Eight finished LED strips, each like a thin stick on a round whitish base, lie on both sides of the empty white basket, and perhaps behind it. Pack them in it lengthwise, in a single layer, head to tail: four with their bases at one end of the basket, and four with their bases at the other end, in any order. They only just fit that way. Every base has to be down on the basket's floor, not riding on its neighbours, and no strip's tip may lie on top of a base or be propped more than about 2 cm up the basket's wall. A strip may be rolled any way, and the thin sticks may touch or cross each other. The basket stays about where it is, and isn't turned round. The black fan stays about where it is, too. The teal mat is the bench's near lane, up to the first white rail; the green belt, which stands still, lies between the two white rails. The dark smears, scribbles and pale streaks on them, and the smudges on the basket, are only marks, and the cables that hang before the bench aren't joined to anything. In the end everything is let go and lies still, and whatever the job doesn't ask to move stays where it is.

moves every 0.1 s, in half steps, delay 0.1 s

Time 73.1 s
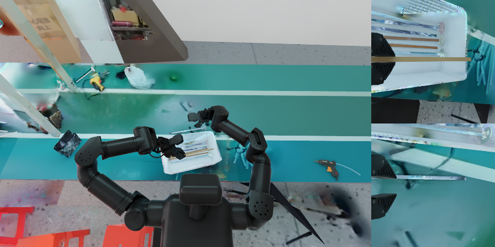C559 R520804429470593522483472594026e589727344 L499788363550586511522500402009e399700320

hold
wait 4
R500508500500500500493 L500510500
R500516500500500500493 L500522500
R500522502500500500494 L498532500
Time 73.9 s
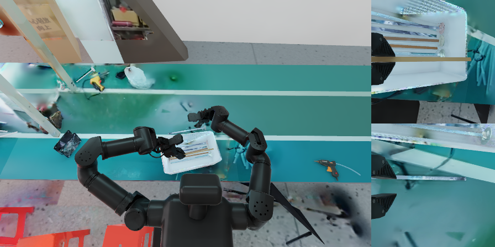C559 R520804429470593522483472594024e588728344 L500789363550586511521500402009e399701320

R498522502 L498534498
R500522500 L499534496500502502491
R500518500 L499530496
R498518500 L498528498
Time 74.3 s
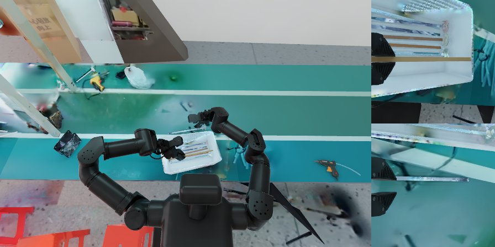C559 R520808429470593522483472595020e588730344 L499795363550586511521500402009e399703321

R498520502 L498530498
R498522502 L498534498
R500522500 L500534498
R498522500 L500534498
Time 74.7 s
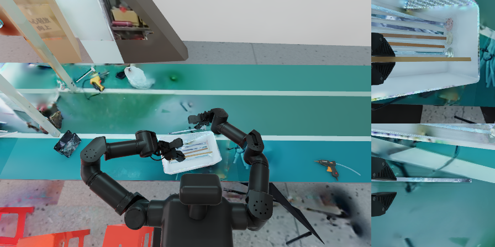C559 R520812430470593522483472595020e586732343 L499802363550586511521500402009e400706323

R500520500 L499528496
R498520500 L499530496
R498520502 L498530498
R498522500 L498534498
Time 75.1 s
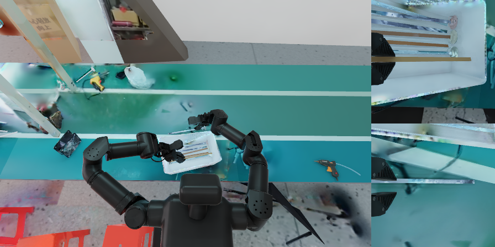C559 R520816430470593522483472595020e585733343 L499807363550586511521500402009e401709324

R500522500 L498534498
R500522500 L498534498
R498518500 L498528498
R498518500 L500528498
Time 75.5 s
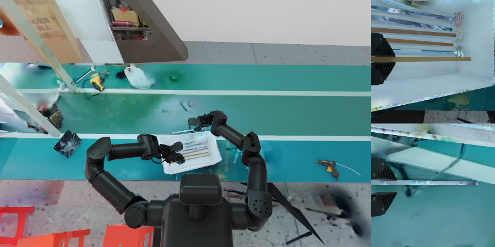C559 R520819430470593522483472595020e584735343 L499812363550586511521500402009e402711325

R498520502 L500530498
R498522500 L498534498
R498522500 L498534498
R498522500 L500534498
